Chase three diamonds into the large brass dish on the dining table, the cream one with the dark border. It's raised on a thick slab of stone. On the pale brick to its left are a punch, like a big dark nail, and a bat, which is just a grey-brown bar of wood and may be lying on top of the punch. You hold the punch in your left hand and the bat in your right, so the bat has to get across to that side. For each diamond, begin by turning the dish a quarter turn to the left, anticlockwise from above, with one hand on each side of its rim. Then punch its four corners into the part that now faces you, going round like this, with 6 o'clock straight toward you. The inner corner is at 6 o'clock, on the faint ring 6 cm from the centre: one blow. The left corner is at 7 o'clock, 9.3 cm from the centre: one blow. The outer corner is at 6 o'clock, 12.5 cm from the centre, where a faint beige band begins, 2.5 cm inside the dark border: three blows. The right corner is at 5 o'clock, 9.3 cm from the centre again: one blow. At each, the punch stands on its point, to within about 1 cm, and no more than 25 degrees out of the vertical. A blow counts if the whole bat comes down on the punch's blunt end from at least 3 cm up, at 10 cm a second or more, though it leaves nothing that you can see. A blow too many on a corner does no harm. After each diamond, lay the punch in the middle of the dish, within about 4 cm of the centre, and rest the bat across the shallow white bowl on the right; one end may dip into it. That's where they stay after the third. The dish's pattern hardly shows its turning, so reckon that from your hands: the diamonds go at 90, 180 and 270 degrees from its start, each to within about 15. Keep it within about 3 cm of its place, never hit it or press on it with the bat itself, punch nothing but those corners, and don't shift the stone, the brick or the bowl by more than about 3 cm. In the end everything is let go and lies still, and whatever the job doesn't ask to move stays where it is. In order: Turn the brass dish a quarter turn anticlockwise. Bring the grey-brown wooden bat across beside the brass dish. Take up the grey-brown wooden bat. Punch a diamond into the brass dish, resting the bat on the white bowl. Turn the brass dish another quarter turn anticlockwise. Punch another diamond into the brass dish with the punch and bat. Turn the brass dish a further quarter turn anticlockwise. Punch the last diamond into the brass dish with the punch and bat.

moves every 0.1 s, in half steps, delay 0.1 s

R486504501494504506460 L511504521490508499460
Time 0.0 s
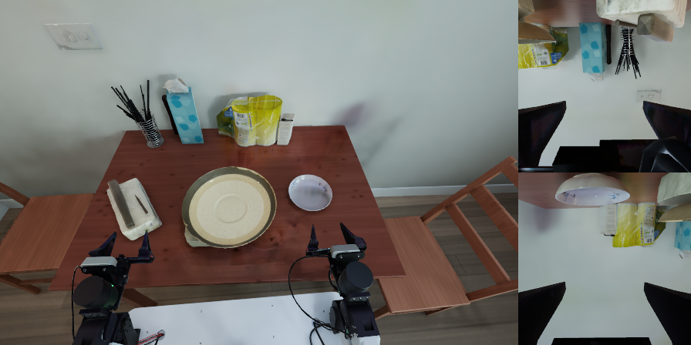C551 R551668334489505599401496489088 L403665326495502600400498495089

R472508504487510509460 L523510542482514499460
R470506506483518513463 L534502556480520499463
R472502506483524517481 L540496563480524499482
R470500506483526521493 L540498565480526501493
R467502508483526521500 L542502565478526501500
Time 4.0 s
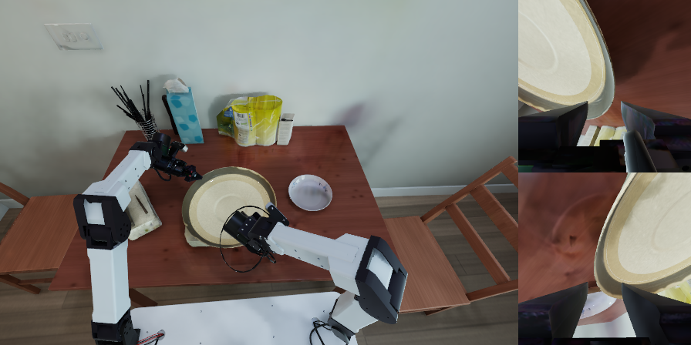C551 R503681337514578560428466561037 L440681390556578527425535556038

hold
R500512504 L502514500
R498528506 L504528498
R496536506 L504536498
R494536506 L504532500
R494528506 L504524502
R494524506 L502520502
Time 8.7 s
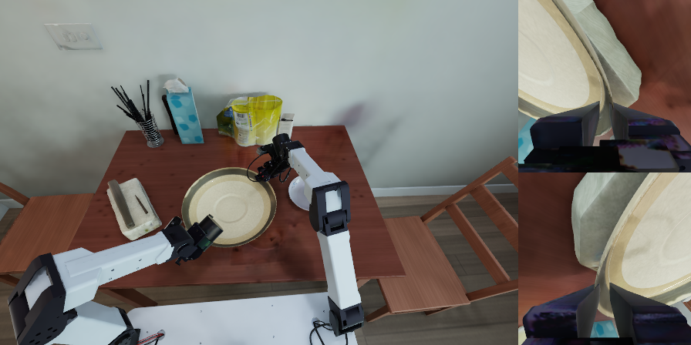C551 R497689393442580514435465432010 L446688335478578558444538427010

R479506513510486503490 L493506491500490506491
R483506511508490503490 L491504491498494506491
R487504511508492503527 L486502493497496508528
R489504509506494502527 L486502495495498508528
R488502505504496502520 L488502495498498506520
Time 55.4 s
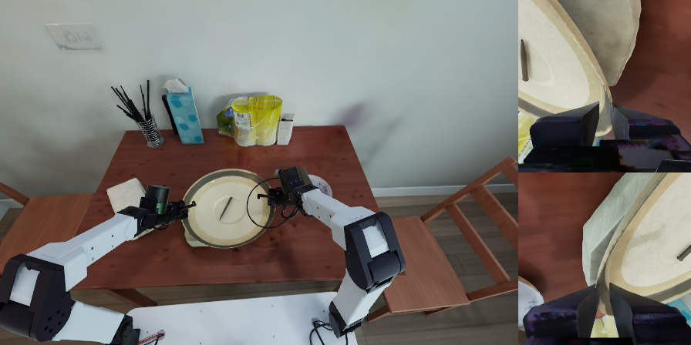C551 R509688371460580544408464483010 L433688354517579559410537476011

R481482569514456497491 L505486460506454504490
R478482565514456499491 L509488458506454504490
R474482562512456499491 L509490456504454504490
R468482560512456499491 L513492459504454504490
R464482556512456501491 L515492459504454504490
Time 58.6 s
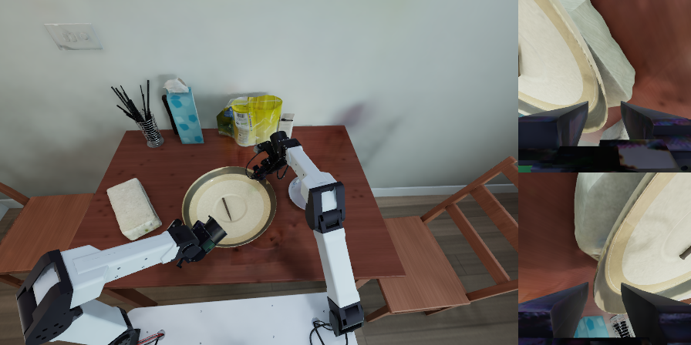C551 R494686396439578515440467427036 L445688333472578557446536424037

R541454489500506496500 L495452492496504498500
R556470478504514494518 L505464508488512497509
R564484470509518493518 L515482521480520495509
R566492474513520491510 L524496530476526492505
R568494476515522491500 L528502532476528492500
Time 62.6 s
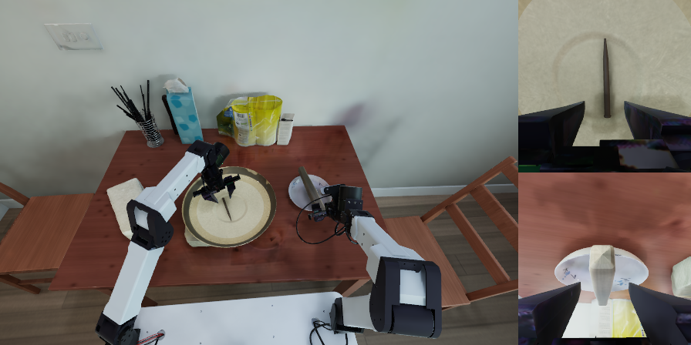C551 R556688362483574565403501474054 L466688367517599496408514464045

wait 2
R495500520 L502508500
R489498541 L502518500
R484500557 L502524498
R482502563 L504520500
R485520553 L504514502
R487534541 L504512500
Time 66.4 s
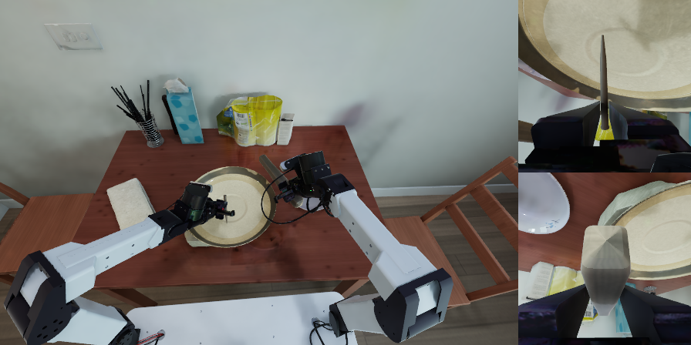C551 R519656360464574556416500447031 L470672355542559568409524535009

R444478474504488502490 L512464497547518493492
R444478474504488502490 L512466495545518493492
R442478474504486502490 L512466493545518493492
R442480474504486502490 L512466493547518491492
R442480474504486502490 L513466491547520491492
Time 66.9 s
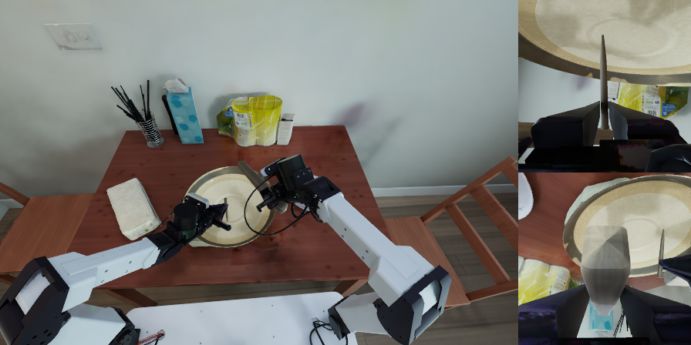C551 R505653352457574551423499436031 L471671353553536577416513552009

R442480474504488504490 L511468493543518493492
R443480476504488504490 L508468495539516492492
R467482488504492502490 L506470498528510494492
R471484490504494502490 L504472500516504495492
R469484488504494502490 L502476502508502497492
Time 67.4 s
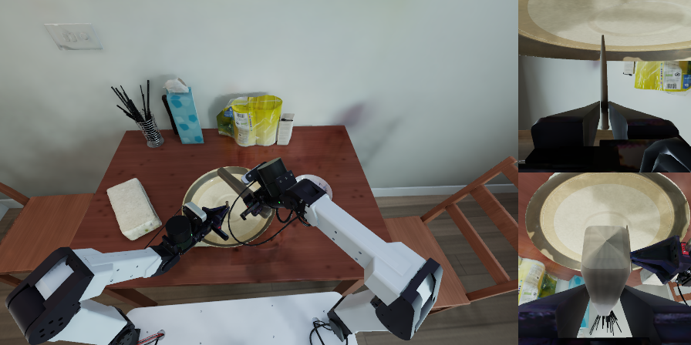C551 R493651346451574547430499429031 L473669351562517576422502563009

R467484488504492504490 L500482500506500498492
R476484492504496504490 L500482500
R480486495504496502490 L500484502
R482484497504496502490 L500488502
R484486497 L500490502
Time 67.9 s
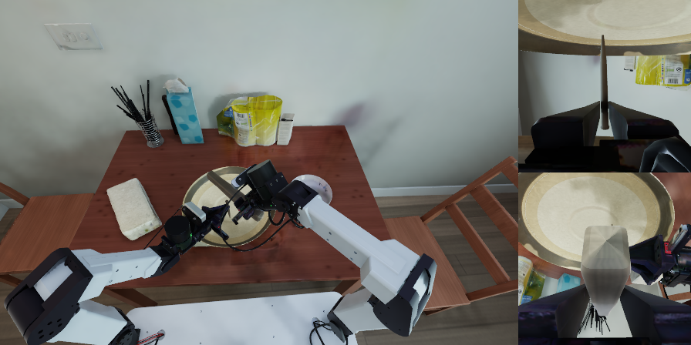C551 R486650343449574544434499425031 L473668351563515576423501563009

R486486497504498502490 L500494502
R486486497 L500496502
R486486497504498504490
R488488499
R494488504
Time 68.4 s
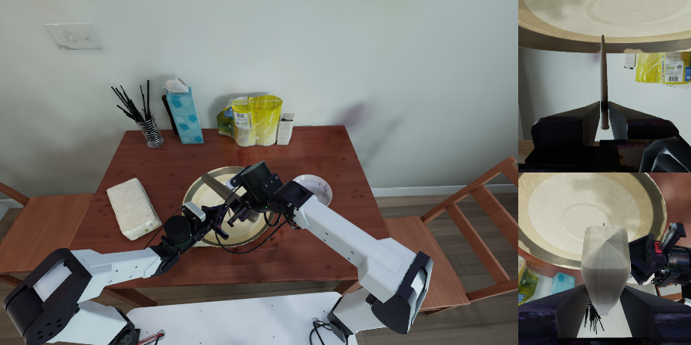C551 R483650341447574543436499423031 L474667351563513577423501563009

R496488506
R498486506
R498486506506500504490
R498486506
R498488506
R500494504
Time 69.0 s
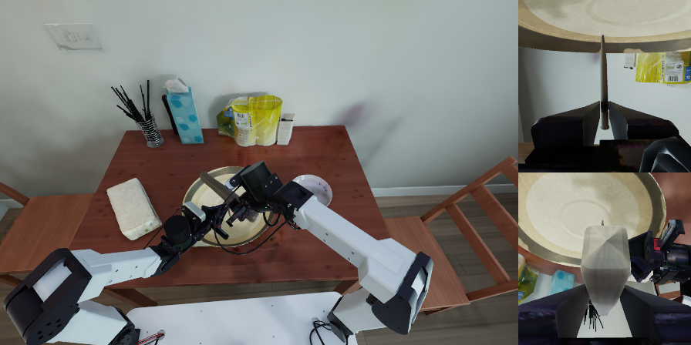C551 R483649341446572544436499423031 L474667351563513577423501563009

hold
hold
R500516502500502500490 L498530500
R498536502 L498560498
R498538500 L496556496
R498548500496500496490 L498528498
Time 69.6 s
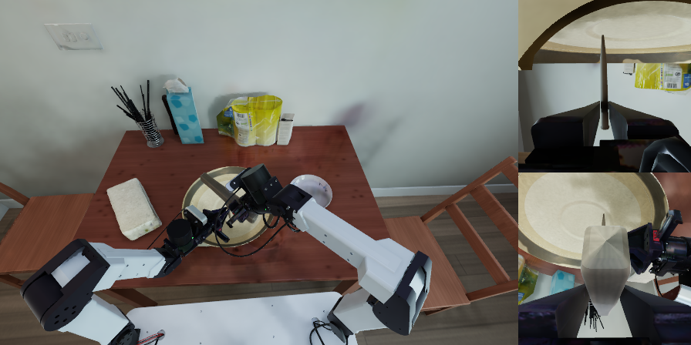C551 R482652342446572544436499423031 L473674351562515577422501563009

R496562500494500494490 L500512500
R498578500493500491490 L500510498
R498580498493500491490 L498506498
R498518500498500498490 L498508496
R500464496502500502490 L498506496
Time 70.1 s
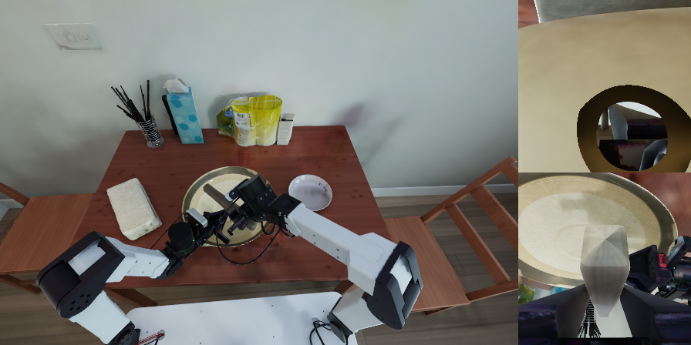C551 R482665342449575542436499423031 L473676351562513577422501563009

R501438490502500504490 L494488494
R493424489506500506490 L489472489
R470456476 L465470478
R450486463 L446484466
R454504465494500498490 L452496469
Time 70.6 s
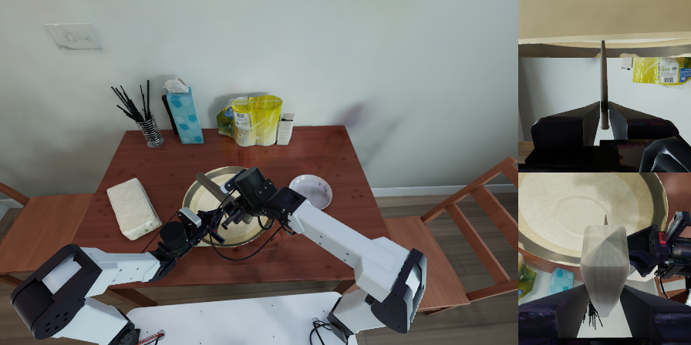C551 R478651340446571545436500423031 L468670349562512578422501562009

R471504478 L471508476
R483504489 L481520483
R491504491 L491530489
R498506496 L498532496
R502534498496502496490 L502518498
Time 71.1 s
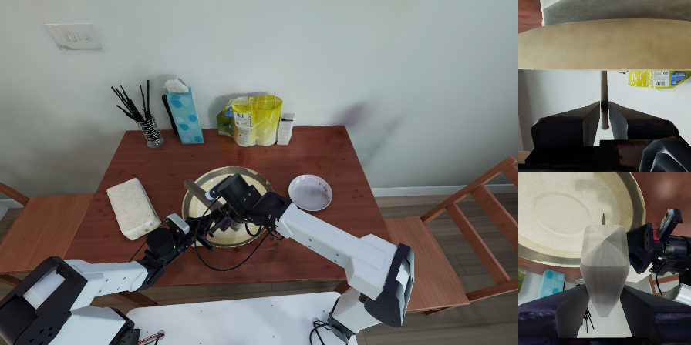C551 R471651336446572544436499423031 L462675345562513577422501563009

R500564498493502491490 L500508496
R500582498491502489490 L500508496
R498582500493500491490 L500508496
R498518500500500498490 L500508496
R502462498504500504490 L500508496
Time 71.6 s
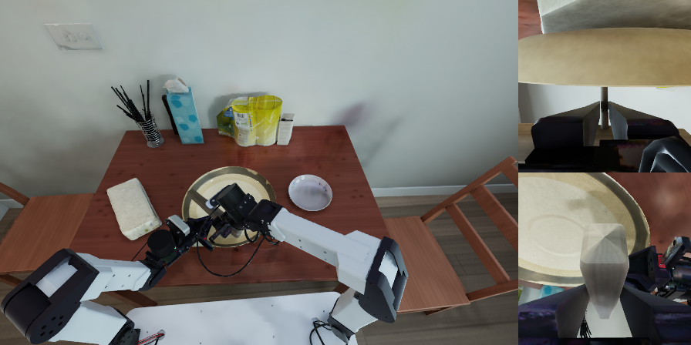C551 R470664336449575542436499423031 L462675345562512577422501563009

R513438491504500504490 L507490490
R517424487506500506490 L513470487
R536456470 L532468474
R555488455 L548476465
R561504450496500494490 L553482459
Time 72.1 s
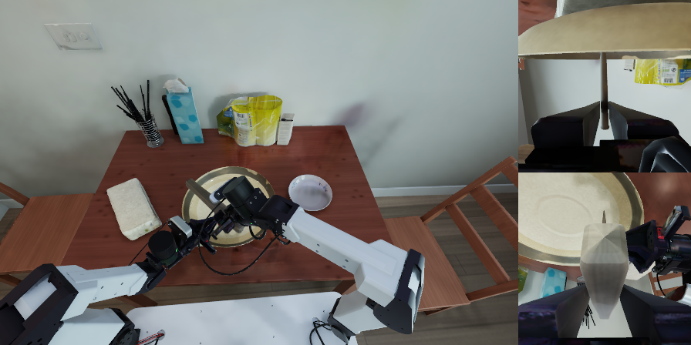C551 R477650332445571544436499423031 L468671339565514575424500565009

R549508461 L540490473
R536508470 L527502484500496496492
R519510483 L514516495
R509508493 L504522500502496494492
R502538498496502496490 L500510504502496494492
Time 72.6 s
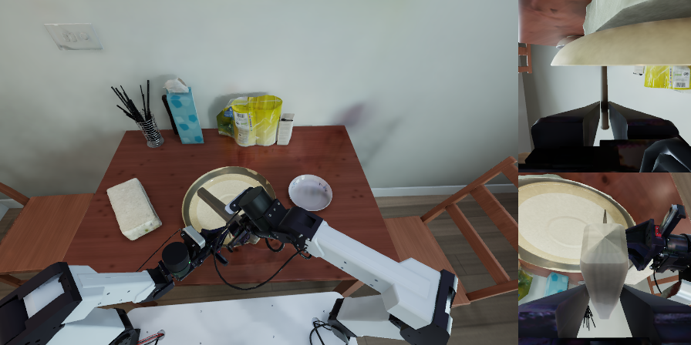C551 R484650326446572544436499423031 L475673334564513576424501565009

R502568498493502491490 L498506500
R500580498493502489490 L498506500
R498576500493500491490 L498506500
R498516502500500500490 L498506500
R502462500504500504490 L498504500
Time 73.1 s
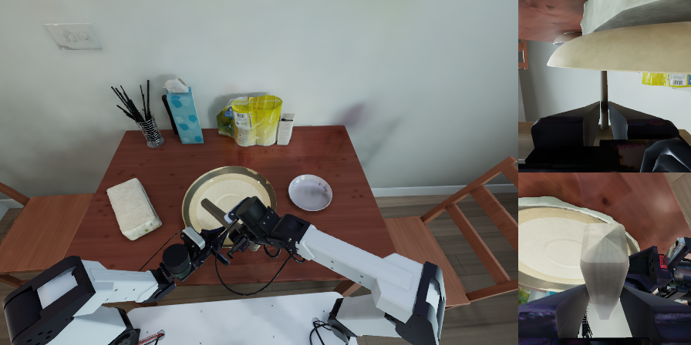C551 R483663326450576541436499423031 L475674335563512576423501564009

R506438494504500504490 L500506498
R504426496506500506490 L500506498
R504490496500500498490 L500506500
R504554496493500491490 L500504500
R504586496491500487490
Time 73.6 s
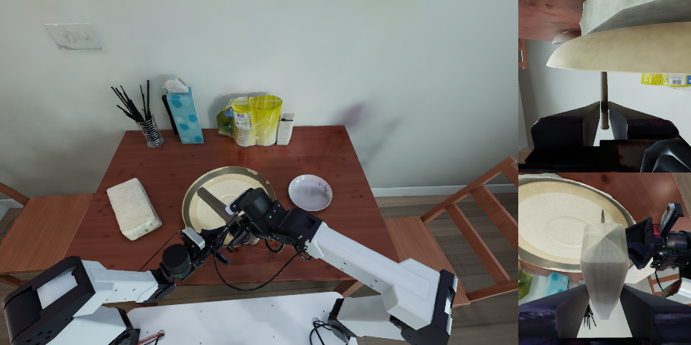C551 R483653326446572544436499423031 L475673335563512577423501563009

R500582498493500489490
R498512500500500500490
R500460498504500504490
R506438494504500504490
R504428496506500506490
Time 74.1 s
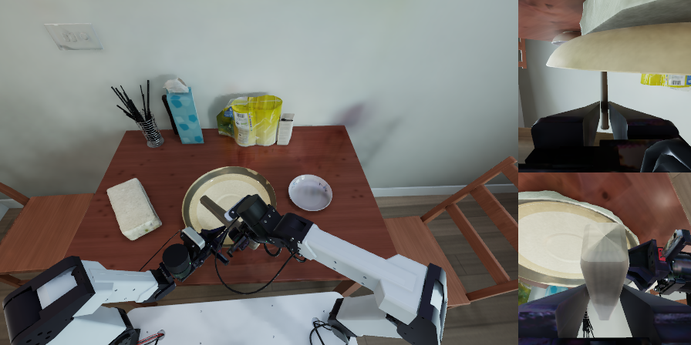C551 R483658326448574543436499423031 L475674335563512577422502563009

R504490496498500498490
R504552496493500491490
R504586496491500487490
R500584498493500489490
R498514500500500500490
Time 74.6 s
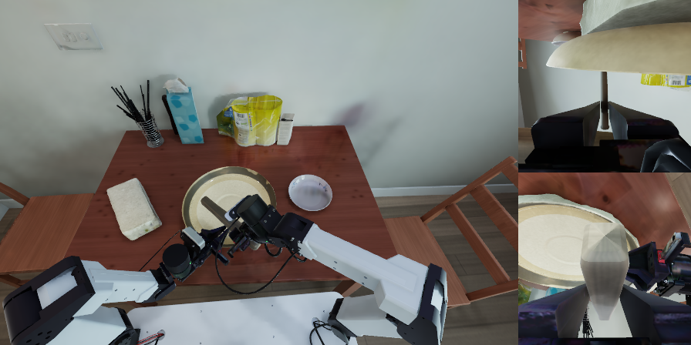C551 R484662326450576541436500423031 L475674335563512577422502563009

R500460498504500504490
R510436501504500504490 L506484504
R515428509506500506490 L509468509
R534464528 L526468530
R547496543 L543470553
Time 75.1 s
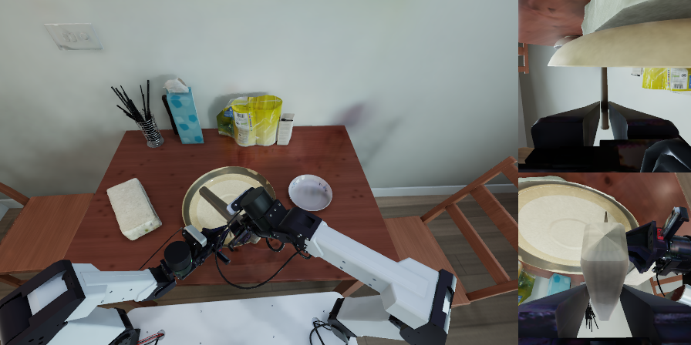C551 R485651328446571545435499424031 L476673336563517576423501564009

R549512547496498496490 L546468561506498494492
R536512534496496496490 L535470548509498493492
R525510522498494498490 L526476538509498493492
R512506507 L514484525509496493492
R502504498 L507484516511496491492
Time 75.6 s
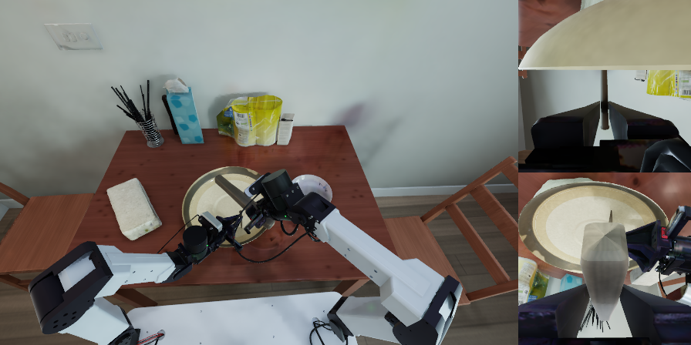C551 R495651338448572546434500425031 L485674345563519575424501564009

R496504494 L501494510509496493492
R496504494 L499506508506496494492
R496534496494498498490 L498506506504498496492
R496564496492498493490 L496502504
R496580496493498491490 L496502502
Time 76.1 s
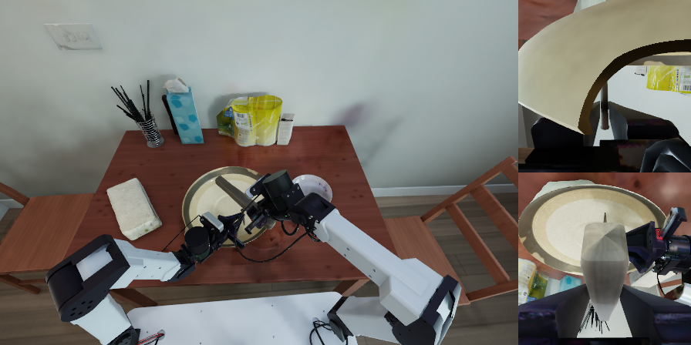C551 R495655338448573544435499424031 L486675347564513576423502564009

R496576498495498492490 L496502502
R496514502500498500490 L496502502
R500464500504500504490
R504464494
R504452496502500504490 L498478500
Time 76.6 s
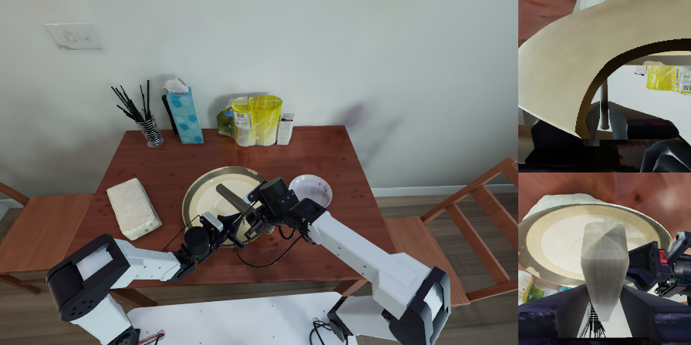C551 R494660338449574543435500424031 L485675347564513576423502564009

R504444494502500504490 L498456500
R504442494 L500450502
R502452496 L504444504506498494492
R502482494 L504456506509498493492
R502500494 L504462506509498493492
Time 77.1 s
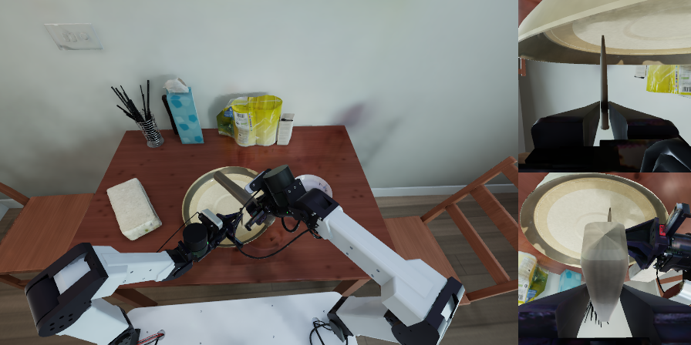C551 R494647339447571546435500424031 L485671346563519575423501564009

R502506494 L504466506509498493492
R500504496 L504466506509498493492
R500502496 L503464508509498491492
L503464508509498491492
L502470506509498493492
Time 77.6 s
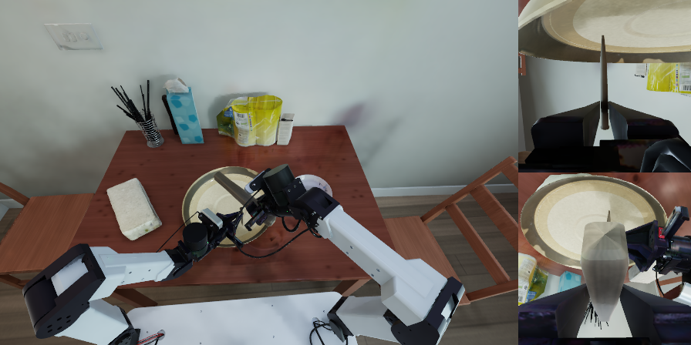C551 R495648338447572545435500424031 L485669346563517576423501564009

L502482504504498496492
L502492502
hold
hold
hold
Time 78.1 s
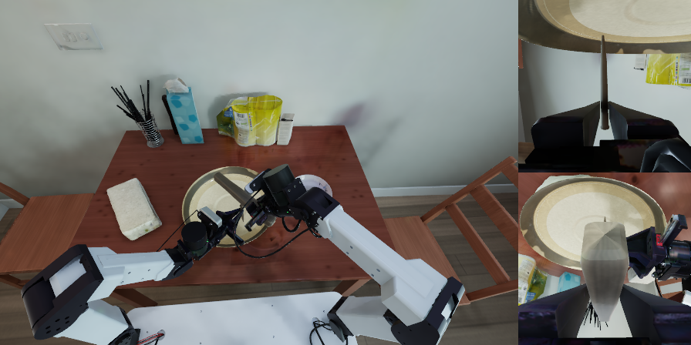C551 R495648338447572544435500424031 L485667347563514576423501564009

R522502497 L498502506495502510492
R544502495 L495504512491504517492
R562508500500502498490 L491510517486504527492
R566514504498504496490 L491518515482506533492
R563522516498508496490 L491522515480506535492
R559526524498510496490 L489522513480506535492
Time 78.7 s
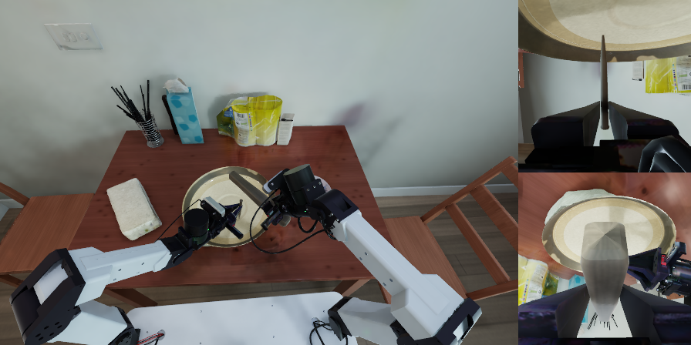C551 R507648339449573546432499427031 L484667351560530574424494565009

R552530535498512498490 L489524513480506535492
R545530543500516498490 L489524513480506537492
R543532547500516498490 L489526511480506537492
R543530547500518498490 L487526511480506535492
R545530547500518498490 L485528513480506535492
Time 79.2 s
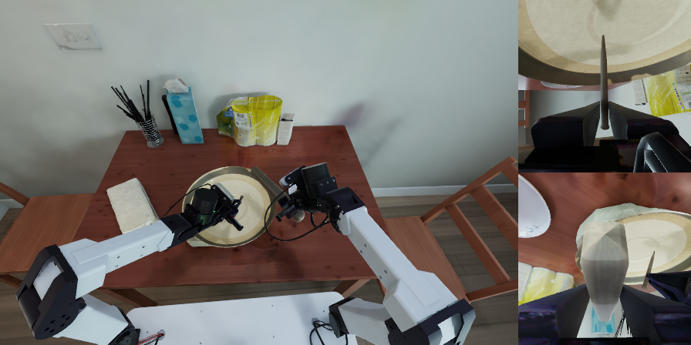C551 R519656348457575551422498437031 L482670355552554566429484569009

R545530547500518498490 L485528513480506535492
R545534547500518496490 L485528513480506535492
R545536545500518496490 L483528513480504535492
R545538545498518496490 L481530513480504535492
R547538543498518496490 L481532513480504535492
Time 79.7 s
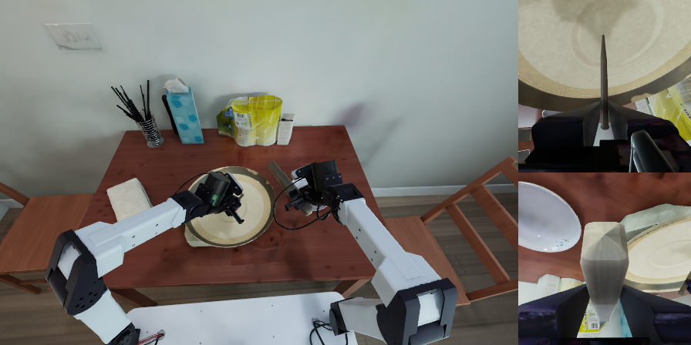C551 R530664359467577555414499450031 L480674360538575555437477574009

R545540541500518498490 L481534511480506535492
R546542539500518498490 L481534511480506535492
R546546539500516498490 L481536511480504535492
R544548537500516496490 L479538511478504537492
R542550533500514496490 L479540509478504537492
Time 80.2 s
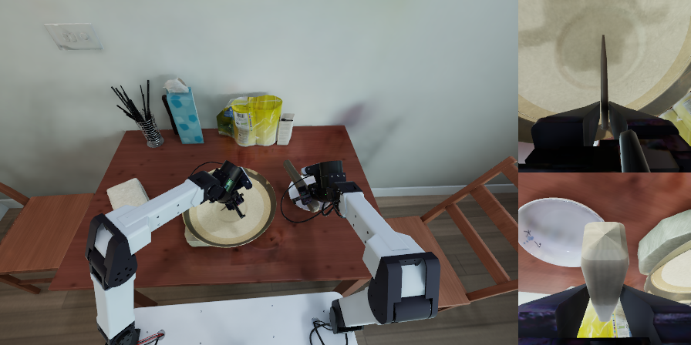C551 R542676369477578558407499463031 L478680366516590542447472580009

R542552531500512498490 L478540507478504535492
R542552529500512498490 L478538507480504535492
R534546524500510498490 L480534505480504531492
R523534518500508498490 L482528501484502525492
R519528513500506498490 L484526497487502519492
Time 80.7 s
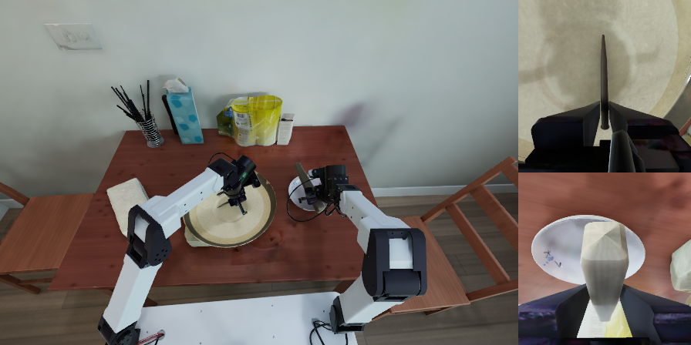C551 R549686374482579558404500471031 L476687369498595531456471585009

R517528511 L486522497489502515492
R517528509500504498490 L488522495489502513492
R512524507 L488520493491502511492
R510518505500504498490 L488516493491500509492
R508512503 L492512493494500506492
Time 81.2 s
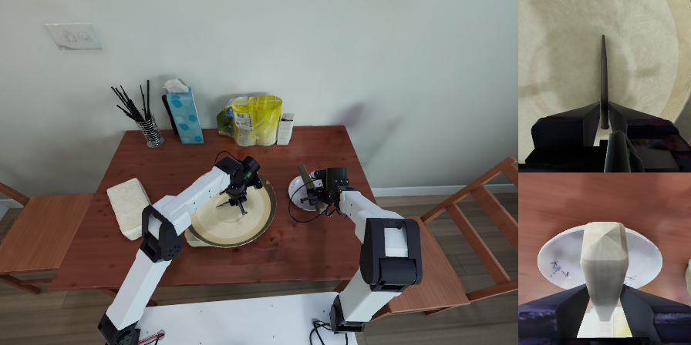C551 R552692377485579559403500475031 L474690371490596527459471587009

R506512500 L492514493494500506492
R504516500 L492516493496500504492
R504520500 L492518493496500504492
R504520500 L494516494
R504514498500500498519 L496508496498500502516
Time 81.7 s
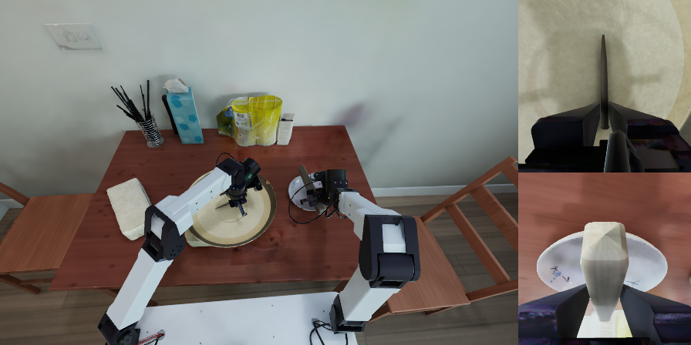C551 R553694377485580559403500475031 L474693370488596525460472587009

R504508498500500498519 L496506496496500502516
R504504498500500498515 L494504494496500502512
R503510492 L496504494
R503512490 L495508492
R503510492 L495508492
